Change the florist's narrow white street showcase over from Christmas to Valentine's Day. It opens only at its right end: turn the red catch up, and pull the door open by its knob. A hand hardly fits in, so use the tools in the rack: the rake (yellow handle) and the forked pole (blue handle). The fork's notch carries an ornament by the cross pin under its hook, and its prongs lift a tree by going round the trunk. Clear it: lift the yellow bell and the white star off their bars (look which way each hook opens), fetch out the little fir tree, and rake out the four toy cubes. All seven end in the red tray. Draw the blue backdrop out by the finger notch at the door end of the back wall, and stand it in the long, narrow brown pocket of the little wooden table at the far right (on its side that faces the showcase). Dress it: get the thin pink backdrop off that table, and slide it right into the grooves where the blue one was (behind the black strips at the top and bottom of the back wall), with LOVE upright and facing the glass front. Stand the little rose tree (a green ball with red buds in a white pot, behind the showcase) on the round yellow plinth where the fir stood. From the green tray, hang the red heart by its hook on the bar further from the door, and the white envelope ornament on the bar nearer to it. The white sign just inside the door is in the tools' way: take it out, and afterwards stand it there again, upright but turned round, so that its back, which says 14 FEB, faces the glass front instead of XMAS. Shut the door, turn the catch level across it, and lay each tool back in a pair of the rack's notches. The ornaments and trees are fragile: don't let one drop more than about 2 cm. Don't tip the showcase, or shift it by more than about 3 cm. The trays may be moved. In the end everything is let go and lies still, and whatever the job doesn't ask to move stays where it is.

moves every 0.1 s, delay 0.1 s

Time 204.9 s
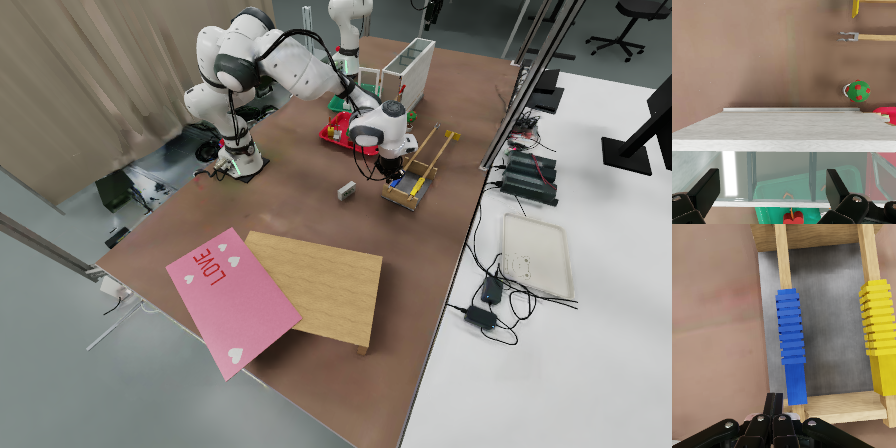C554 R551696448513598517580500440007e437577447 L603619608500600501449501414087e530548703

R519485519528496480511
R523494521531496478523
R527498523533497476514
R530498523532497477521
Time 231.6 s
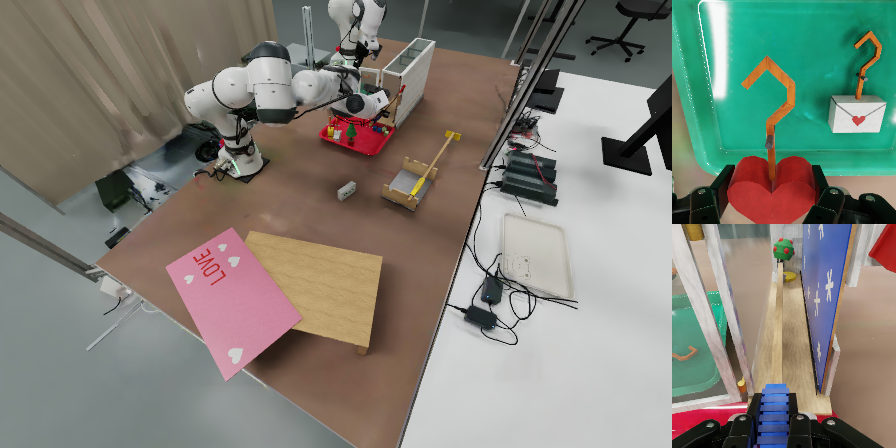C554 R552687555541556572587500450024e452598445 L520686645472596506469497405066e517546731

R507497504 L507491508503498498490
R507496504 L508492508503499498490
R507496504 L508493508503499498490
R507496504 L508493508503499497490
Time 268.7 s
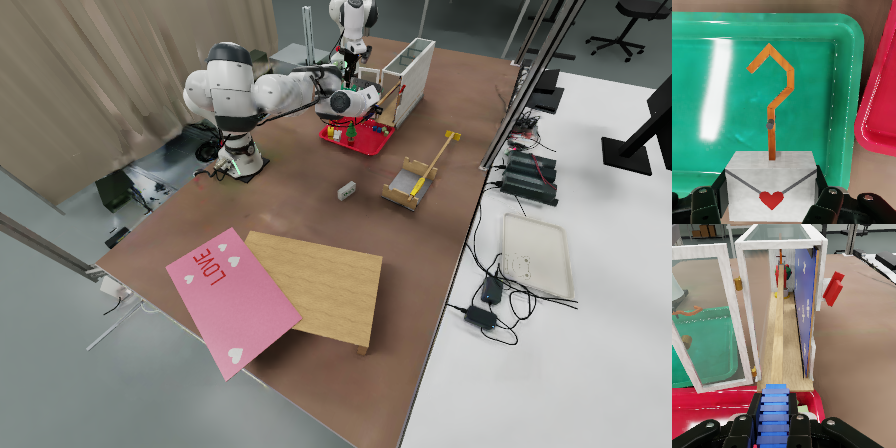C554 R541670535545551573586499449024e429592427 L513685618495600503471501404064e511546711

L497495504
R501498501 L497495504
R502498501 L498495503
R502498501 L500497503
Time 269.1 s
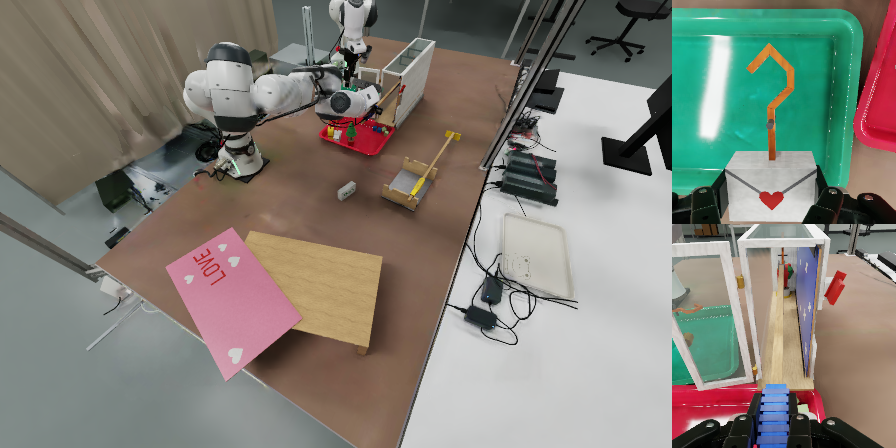C554 R541670535544551574586498450024e429592427 L512684619493600503470500405064e511546712

R501498501 L501499503
L502501503
L502502502
L501502501
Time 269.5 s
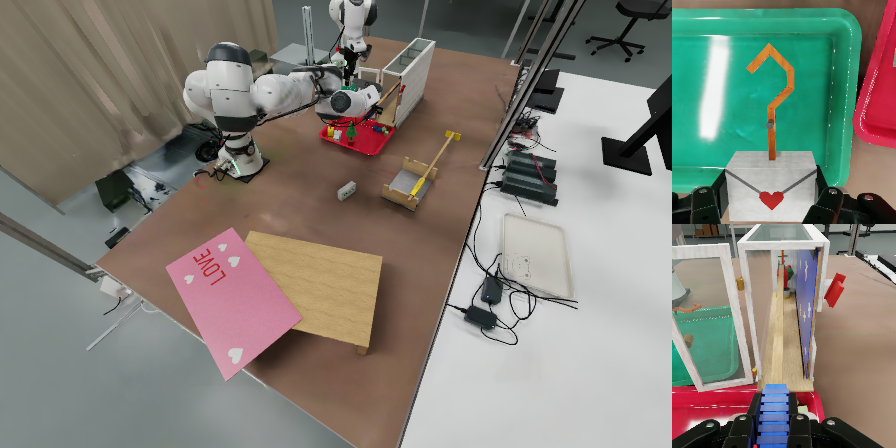C554 R541669535544551574586498450024e429592427 L513683619493600502469500405064e510546713

hold
hold
hold
hold
hold
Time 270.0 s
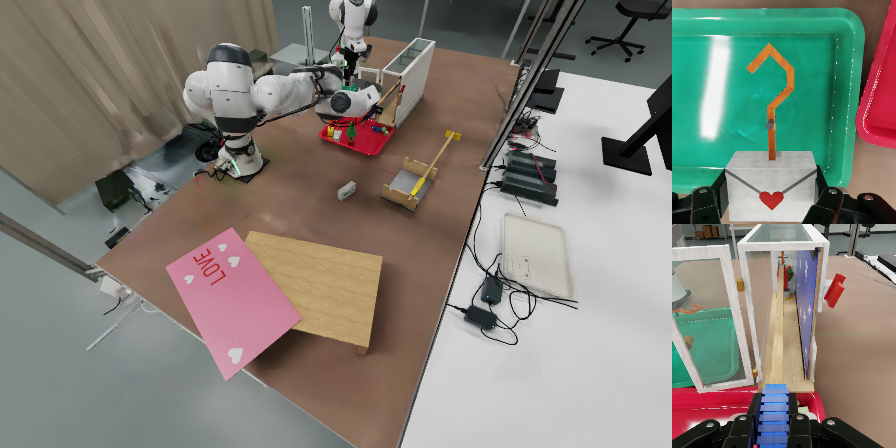C554 R541669535544551574586499449024e429593427 L513684620493600503469500405064e510546713

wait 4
R498500496
R496500492
R493501489
R490501487
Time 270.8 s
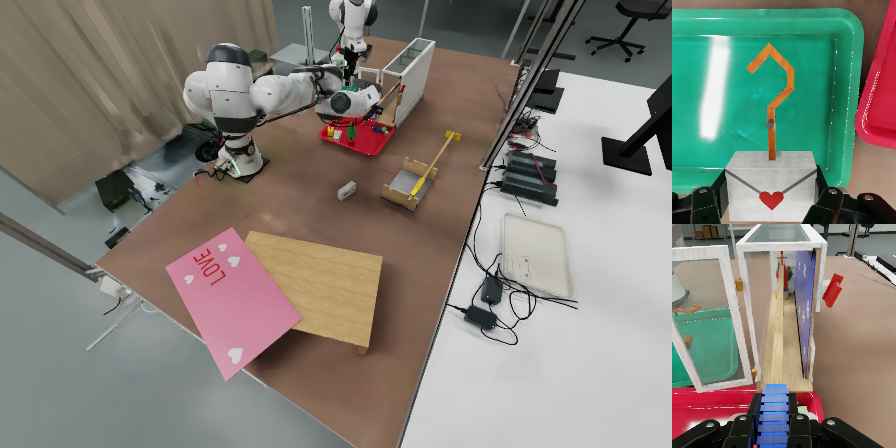C554 R541669534545551574586499449024e428593426 L513683619493600502469500405064e510546713

R487501486
R485501486
R479500478
R474500470
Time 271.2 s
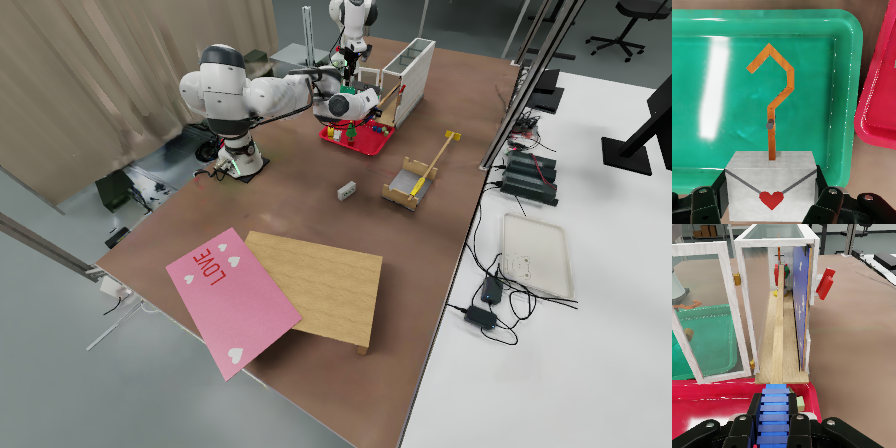C554 R539669528545551574586499449024e422592424 L513683619493600502469500405064e510546713

R464501455 L488495497496500491490
R456502442 L476489493492501483490
R448502431 L461479477489503472490
R443502425 L452470462488506464490
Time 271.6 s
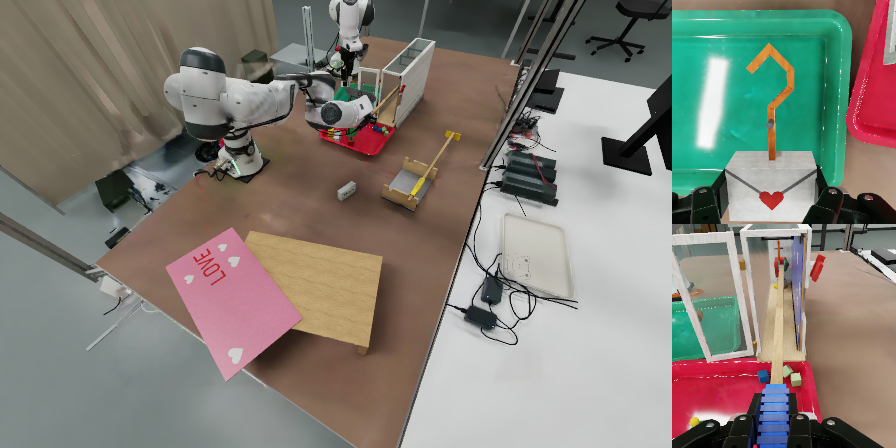C554 R530670512544552573586499449024e405593419 L507683617505600498467499406064e507546713

R441501423 L455460442486508462490
R441501424 L462455425486508463490
R442501426502499498490 L481455410484508465490
R444501427 L495460399483507468490
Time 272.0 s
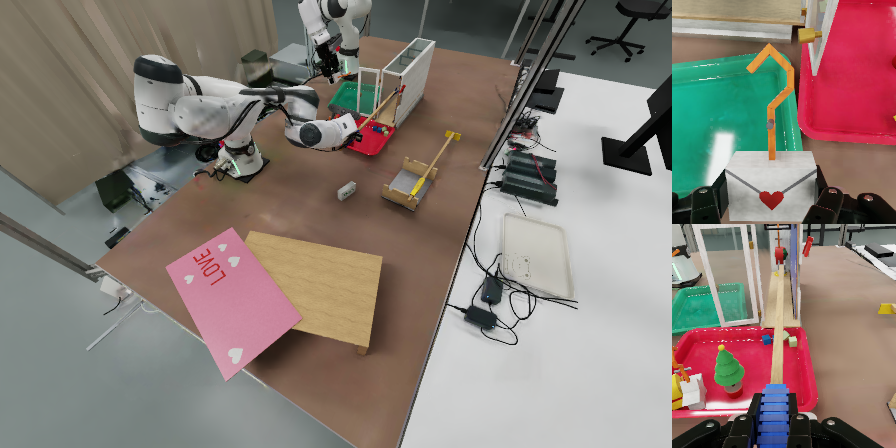C554 R515671488544551574586500449024e381595417 L494672604541590482455502411064e505547709

R446498429 L515471395484504472490
R449495429 L528481397484501474490
R451490429 L542490402485498476490
R453487429 L550493406485497476490
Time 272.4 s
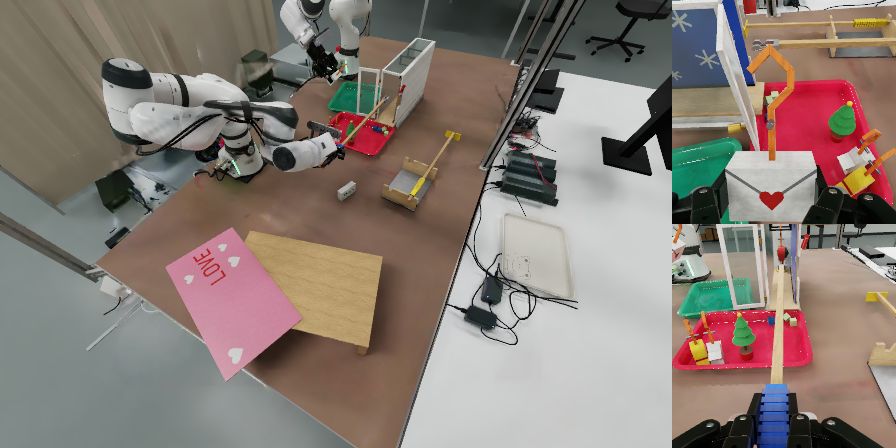C554 R497670461545549575586499449024e356598423 L500659574566565461447503415064e515554685

R454485428 L556496410484497476490
R454484428 L559495413484497476490
R454484428 L560500415483497476490
R453485427 L559503416482498476490
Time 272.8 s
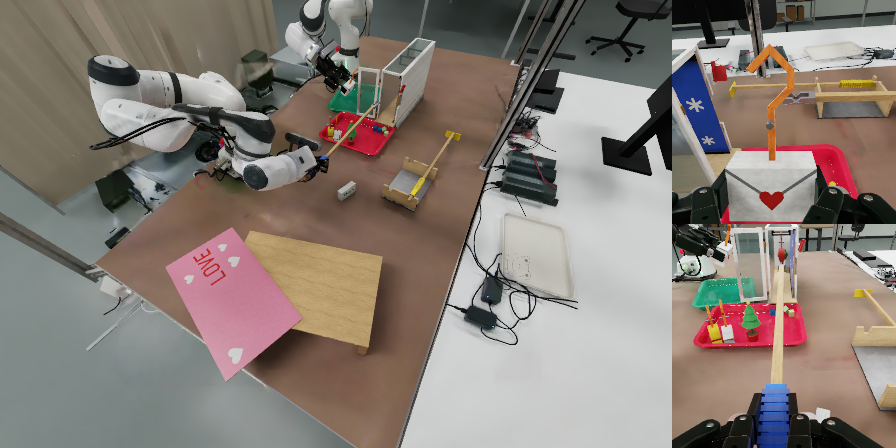C554 R485665441546549574586498449024e346599429 L516658553577545455447504415064e518564670

R457487433 L551509424483498479490
R461488438 L543513432484498481490
R474490456 L532512446486498485490
R484492472 L524508456488498487490
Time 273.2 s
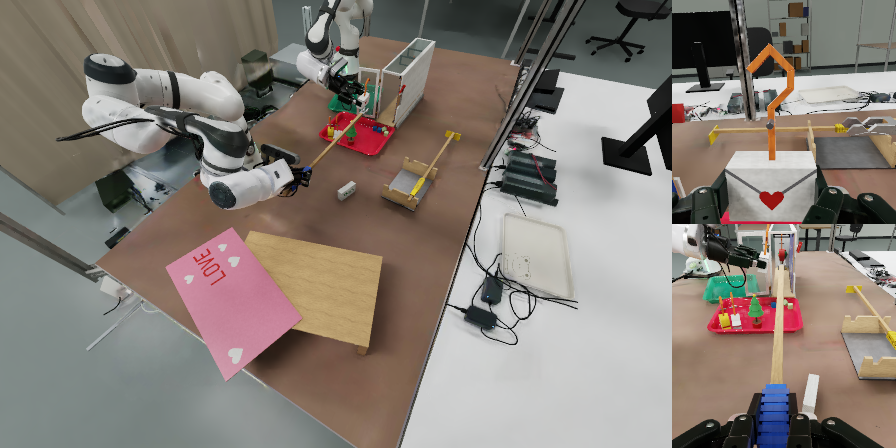C554 R472659420546549574586497448024e342599432 L531663533583524449447503415064e519577656

R496496492 L516502467489498490490
R503498505 L512497473490498491490
R506500510 L509494479491498492490
R507502511501499503490 L508492483492498493490
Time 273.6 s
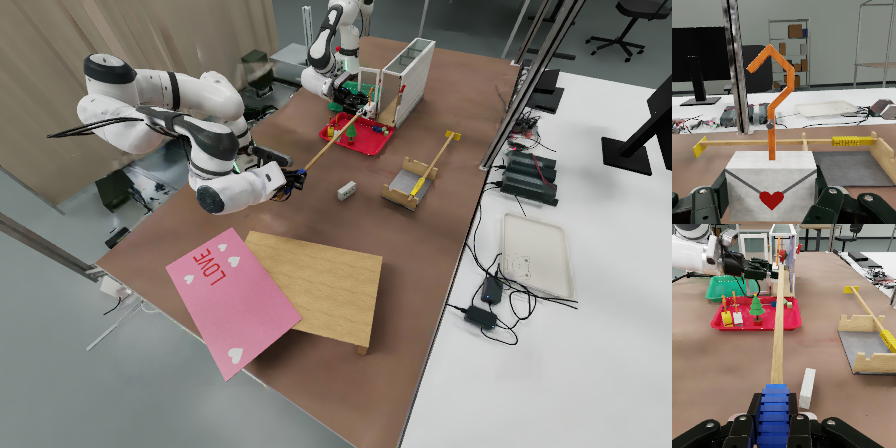C554 R470656415546549574586496449024e342599432 L536667525584516448447502415064e519587650

R506503509502500503490 L507491487493498494490
R505505506502501503490 L506490490494498495490
R504505504502501503490 L505489493494498495490
R504505503502501503490 L505488494494499495490
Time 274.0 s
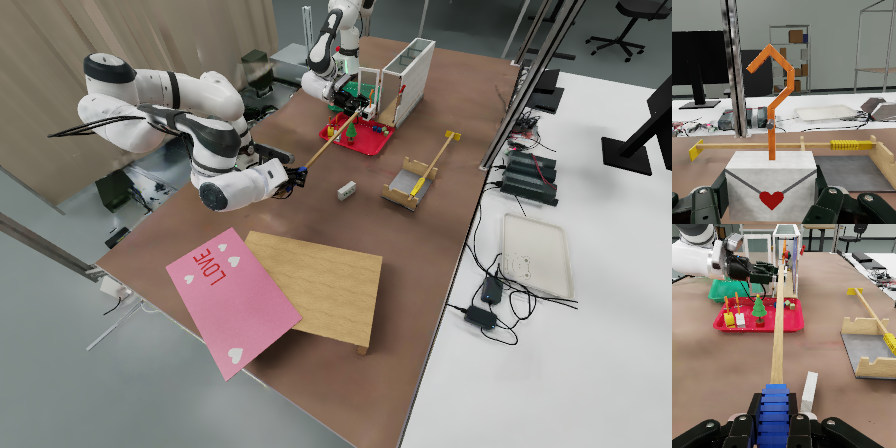C554 R470655417545549574587496450024e342599432 L537668523585514448448502415064e518589648

R504505503502501503490 L505488494495499495490
R504505503502501503490 L505489494495499495490
R504505502502501503490 L504492496496499496490
R504504501501502503490 L502496497497499498490
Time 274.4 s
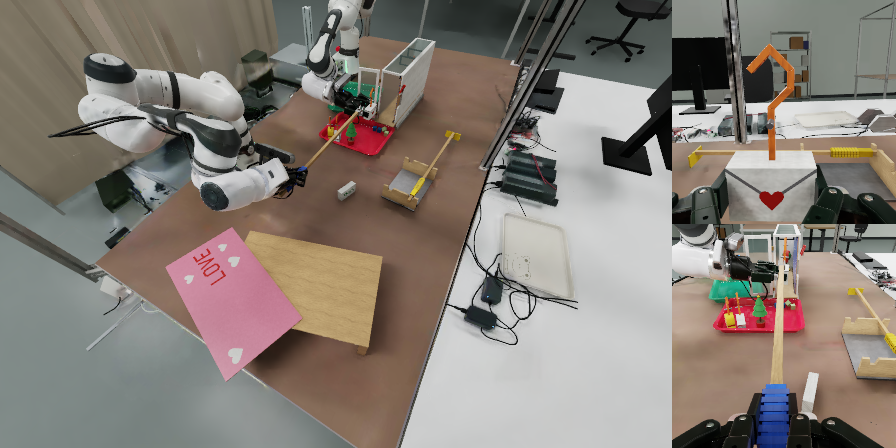C554 R470656418544549575587497451024e342599432 L538666522585510448448501415064e518590648

R503504500 L501498498
R502503499
R500503498
R499502499
